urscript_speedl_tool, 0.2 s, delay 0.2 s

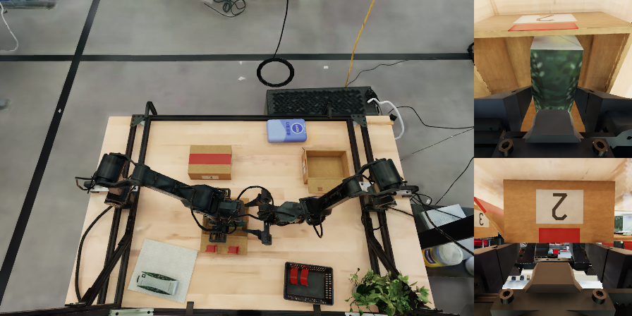R 11 985 218, -93 37 3, -3 0 -100, 79. L -58 1016 219, 25 97 -2, 9 0 100, 52. Camera 1059, -2 91 41, 100 2 0

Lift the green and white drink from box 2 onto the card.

speedl(in_tool([-0.002, 0.001, -0.001, 0.00, 0.00, 0.00]), a=5) # right
rq_move(0) # right
speedl(in_tool([-0.002, -0.001, -0.036, 0.00, 0.00, 0.00]), a=5) # left
rq_move(221) # left
